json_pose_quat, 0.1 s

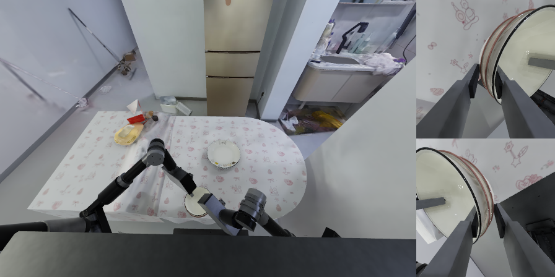R 284 11 107, 27 33 -90, -58 -70 -43, 18. L 355 98 108, -27 -32 -91, -58 -70 42, 17. Base. Camera 144 2 775, 63 2 -78, 2 -100 -1
{"right": {"position": [0.284, 0.011, 0.107], "rotation": [0.205, -0.918, 0.332, -0.074], "gripper": 0.018}, "left": {"position": [0.355, 0.098, 0.108], "rotation": [0.202, 0.918, -0.332, -0.074], "gripper": 0.017}, "base": [0.000, 0.000, 0.000]}

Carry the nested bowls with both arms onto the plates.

{"right": {"position": [0.284, 0.011, 0.117], "gripper": 0.013}, "left": {"position": [0.355, 0.098, 0.118], "gripper": 0.013}}
